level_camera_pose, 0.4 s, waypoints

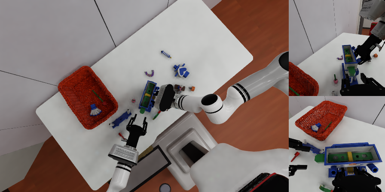R 48 710 56, -50 85 16, 32 1 95, 31. L -22 662 -43, 26 50 83, 95 2 -32, 39. Camera 825, 0 100 9, 100 0 0
R512677264450585516532501595031 L495665239526550583595502468039

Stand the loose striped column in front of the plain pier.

R513678264451586516533501594034 L494665239527550582595502468040
